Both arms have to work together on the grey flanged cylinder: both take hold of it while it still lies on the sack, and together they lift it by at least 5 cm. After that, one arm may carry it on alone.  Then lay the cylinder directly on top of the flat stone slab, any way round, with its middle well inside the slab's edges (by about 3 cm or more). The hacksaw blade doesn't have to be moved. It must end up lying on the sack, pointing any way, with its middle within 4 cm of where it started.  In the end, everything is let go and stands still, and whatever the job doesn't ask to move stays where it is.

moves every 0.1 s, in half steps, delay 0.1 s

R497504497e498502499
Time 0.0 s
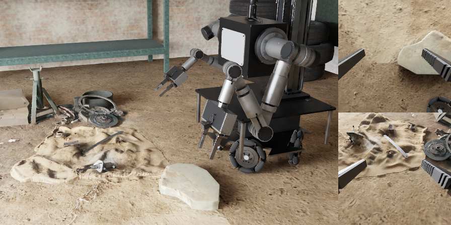C521 R485670784427564477469499595092e600649826 L535665585470595490467500594092e591651602

R486510486494502500500e489508494
R476520472488504498500e479516486
R467532456482504496500e470524478
R459542438479502494500e462528471
R452550421477502494500e453532466
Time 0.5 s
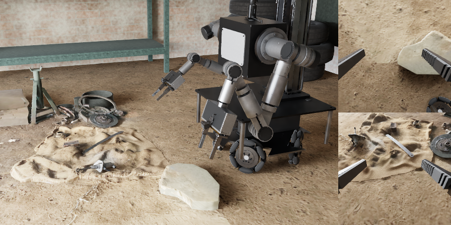C521 R478679774429564470471513595092e593654821 L535665585470595490467500594092e591651602

R450556403477502494500e443534462
R451560384477500492500e435534457
R450560367479496492500e426532452
R453558353481494493500e418528449
R458556346485492495500e413522447
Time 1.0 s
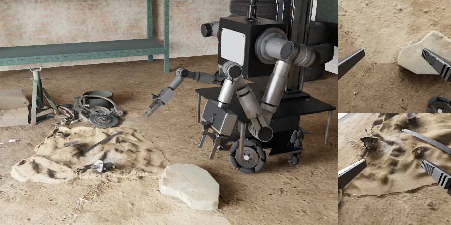C521 R468695744435563458472531591092e578661811 L535665585470595490467500594092e591651602

R463556344491490497500e410516444
R466550347496488499500e406510442
R467546356501486503500e403502444
R465542373504486506500e405494446
R464538389507488509500e407486447
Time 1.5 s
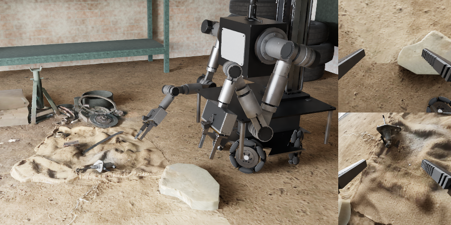C521 R459712703442564449461533586092e553662796 L535665585470595490467500594092e591651602

R456534410510488512500e410480450
R449528430514490514500e417476453
R442520449514492516500e422472457
R436512464513492517500e431470462
R435508481513494517500e440470467
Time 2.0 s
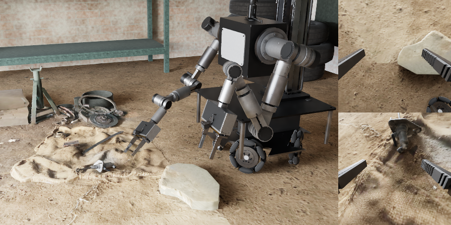C521 R447720689438563452451517586092e534657785 L535665585470595490467500594092e591651602

R437500492513496517500e450472473
R444494497510498514500e459476477
R456492499507498511500e470480483
R473492499504500506500e482488491
R487494500e493494495
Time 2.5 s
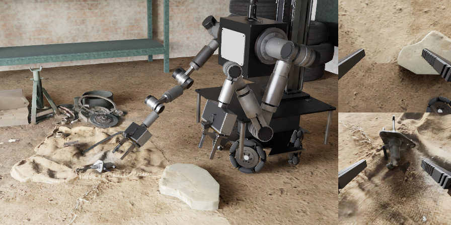C521 R437720689433560456449506586092e525652781 L535665585470595490467500594092e591651602

R494496498
R496496499
R496496499
R494496498
R494496498
R496496501
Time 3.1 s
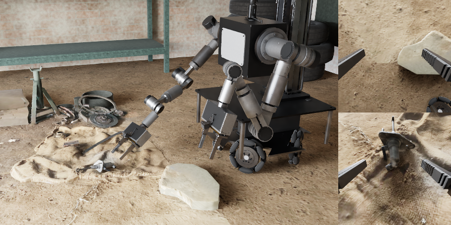C521 R437720689433561456449506586092e524651780 L535665585470595490467500594092e591651602

R496496499
R496496499
R496496499
R496496499
R496496499
R496496501
R496496501
R496496499
R494508494502496501463
R493520491504492501463
R491522488506492500474
R490520486506494500487
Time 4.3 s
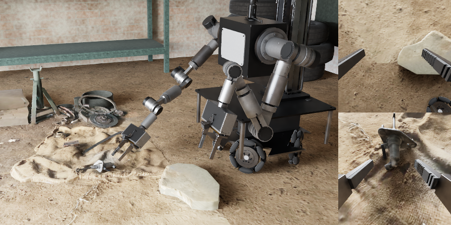C521 R435724687436562456445503584057e523649776 L535665585470595490467500594092e591651602

R490518486504494499500
R492522487506492500500
R490522488506494500500
R491512488504496501500
R491504490
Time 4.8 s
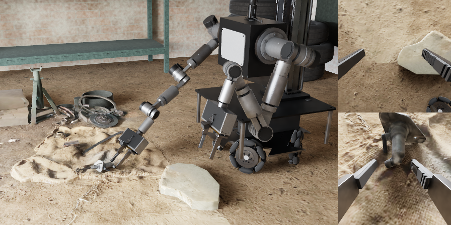C521 R434730684438565456441499581056e520644768 L535665585470595490467500594092e591651602

R490504492
R492502493
R494500494
R495498496498500499460
R496496499498500499460
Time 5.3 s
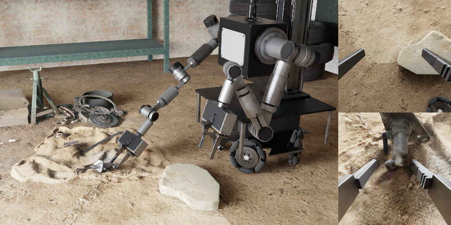C521 R433731683439565455440499580046e521642763 L535665585470595490467500594092e591651602

R496496501498500499460
R496496499499500502466
R496496499499500502466
R496496499499500502466
R505496508
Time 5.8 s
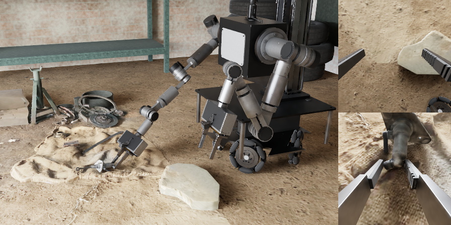C521 R434731683439565455440500580035e521643766 L535665585470595490467500594092e591651602

R514494516
R507494522
R508498518
R512496515
R510496512
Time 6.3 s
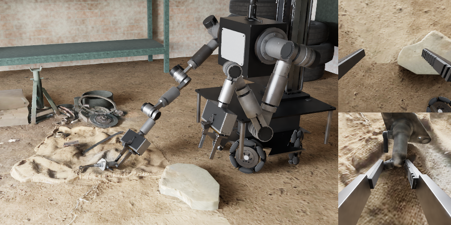C521 R438731687439565455440499580035e522648773 L535665585470595490467500594092e591651602

R509496510
R502496505500500500522
R497498501500500500522
R496496499500500500519e508502495
R499496497499500502506e508502495
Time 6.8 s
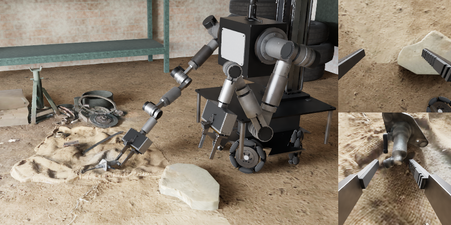C521 R438730689438565455440498580056e523650776 L535665585470595490467500594092e591651602

hold
hold
R496498499
R501488503500500500536
R510478508500500500536
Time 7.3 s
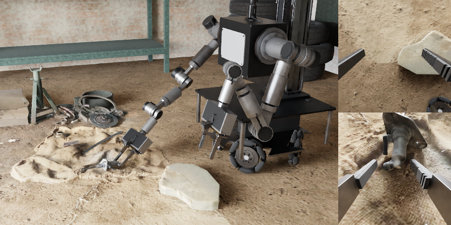C521 R439729688438564455440498580066e525651777 L535665585470595490467500594092e591651602

R511476510500500500526
R512480515500500500513
R510476512
R505488508
R501496503
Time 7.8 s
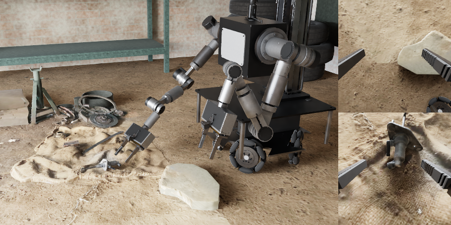C521 R442724690438564454440498580092e526653783 L535665585470595490467500594092e591651602

hold
hold
hold
R488506498495506496482
R479512494490510492482
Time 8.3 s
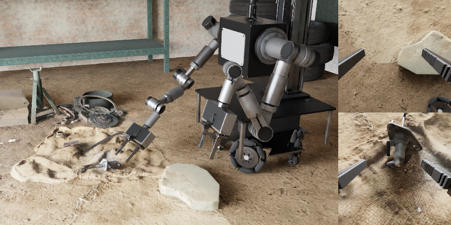C521 R440726691438565455442501581079e526653782 L535665585470595490467500594092e591651602

R476510491488510491491
R482506491491506495500
R482506491491508495482
R477510492488510491482
R476510489488510491490
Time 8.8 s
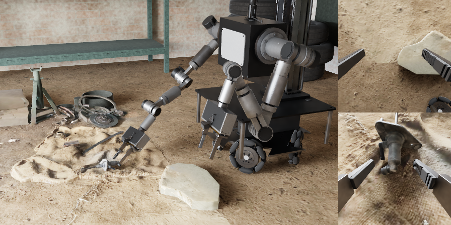C521 R435728689439565454450514586056e523649777 L535665585470595490467500594092e591651602

R479506492491508495500
R488504491
R490506492
R492504493
R496502494
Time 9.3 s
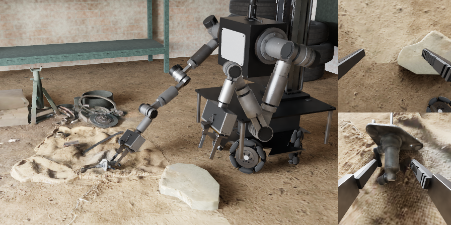C521 R432730688439564454453517586056e521646772 L535665585470595490467500594092e591651602

R499500497500498500460
R499498497500498500460
R499500502500500500460
R498498499500500500467
R498500499500500500477
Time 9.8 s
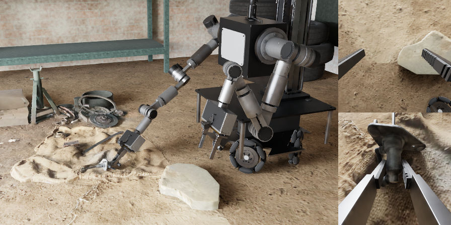C521 R432730687440565453452517586024e520646771 L535665585470595490467500594092e591651602

R500500500500500500477
R500498500500500500477
R512496502501492503490
R523494506501482503490
R524494511501478503490
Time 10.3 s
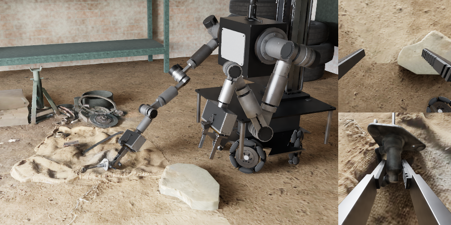C521 R435730688443564449444515581024e520647776 L535665585470595490467500594092e591651602

R514496507501488503490
R517498506501486503490
R525500507503480503490
R523500513503480503490
R515498505501488503490
